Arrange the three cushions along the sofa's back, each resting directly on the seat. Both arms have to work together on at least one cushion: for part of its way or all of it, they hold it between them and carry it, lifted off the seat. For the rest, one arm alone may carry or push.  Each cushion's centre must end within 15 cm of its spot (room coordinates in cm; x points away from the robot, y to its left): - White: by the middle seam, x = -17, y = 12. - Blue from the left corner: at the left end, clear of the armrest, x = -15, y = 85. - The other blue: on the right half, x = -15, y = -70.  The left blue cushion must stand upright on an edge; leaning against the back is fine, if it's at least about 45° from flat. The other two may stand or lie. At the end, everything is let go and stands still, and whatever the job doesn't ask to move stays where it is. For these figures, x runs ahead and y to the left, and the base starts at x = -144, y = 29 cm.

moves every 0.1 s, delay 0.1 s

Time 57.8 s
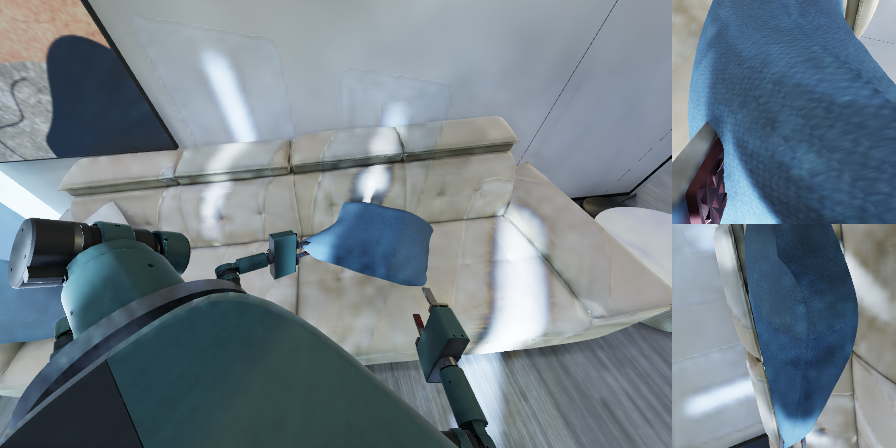C547 R543649312497533594486593467086e531632171 L468662371580533550517408534032e359616285 E540549

hold
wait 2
R501502503e502501503
R503507513e505502512
R504512526500501500500e509503524
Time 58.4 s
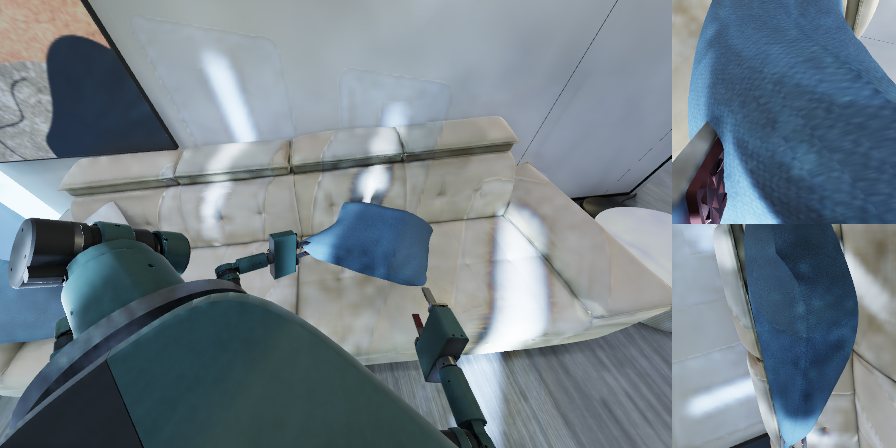C547 R543650313497533594485593467086e532632173 L468662371580533550517408534032e359616286 E540549

R504514536e513502533
R503514540e514500537
R501513542e515498540
R498511539501499500500e515496538
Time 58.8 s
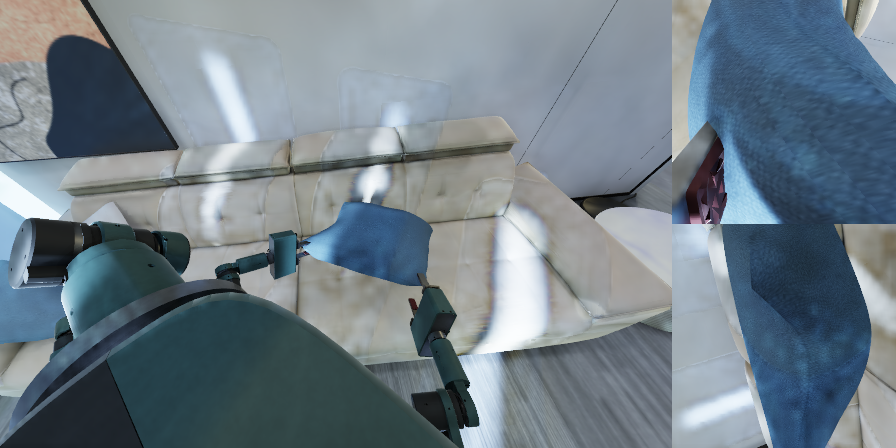C547 R544657328498533594484593467086e537632186 L468662371580533550517408534032e359616285 E540549

R496509534501498500500e513494534
R496505526500498500500e509494526
R497503516e506496516
R499500506e502498506
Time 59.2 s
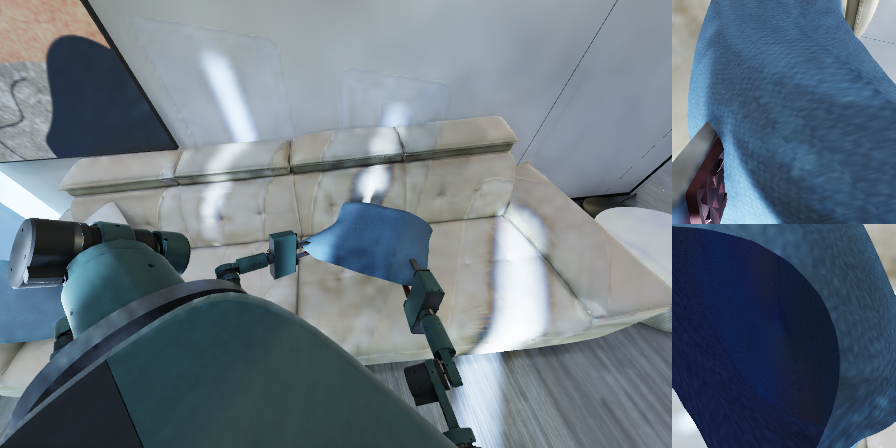C547 R543660341496533594484593467086e541630199 L468662371580533550517408534032e359616286 E540549

hold
hold
hold
hold
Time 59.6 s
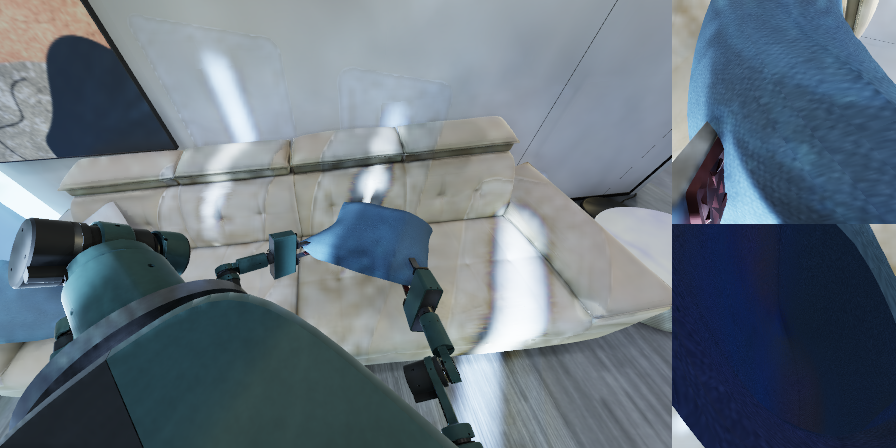C547 R543661342496533594485593467086e542630200 L468662371580533550517408534032e359616286 E540549

R500500500500499500460
R500501500500499500460
R500500500500500500460
R500500500500500500460
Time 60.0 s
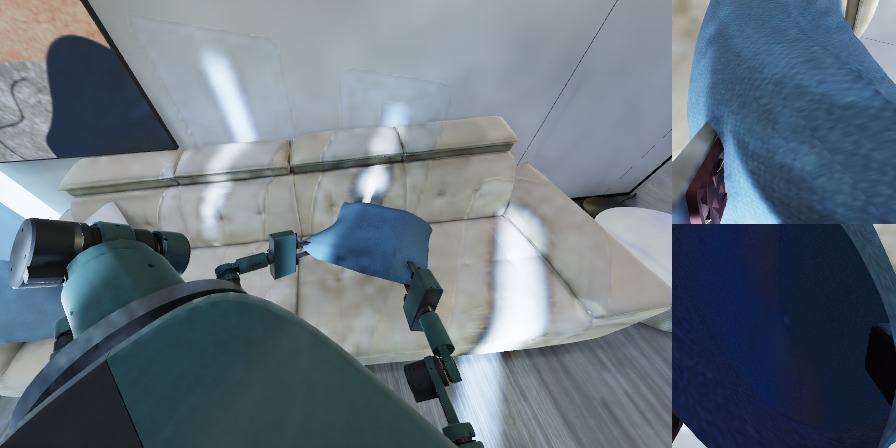C547 R542661342495533594484593467047e542630200 L468662371580533550516408535032e359616286 E540549

R500500500500500500460
R499500500500500500466
R500501500500500500467
R500500500500500500468
